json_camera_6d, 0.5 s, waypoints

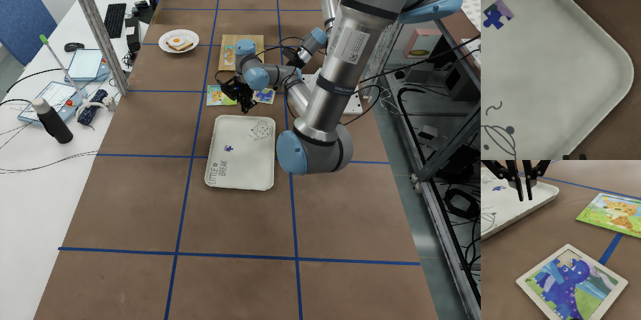R 171 -354 1446, -64 71 29, -53 -69 50, 0. L 20 -222 1307, 1 58 81, -63 -63 46, 13. Camera 984, -1 -59 -81
{"right": {"position": [0.171, -0.354, 1.446], "rotation": [-0.557, -0.169, -0.813, -0.525, -0.687, 0.502], "gripper": 0.000}, "left": {"position": [0.020, -0.222, 1.307], "rotation": [-0.777, 0.515, -0.362, -0.630, -0.629, 0.456], "gripper": 0.013}}

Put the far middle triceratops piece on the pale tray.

{"right": {"position": [0.171, -0.354, 1.446], "rotation": [-0.558, -0.164, -0.814, -0.526, -0.688, 0.499], "gripper": 0.000}, "left": {"position": [0.080, -0.315, 1.405], "rotation": [-0.228, 0.789, -0.571, -0.974, -0.181, 0.139], "gripper": 0.014}}
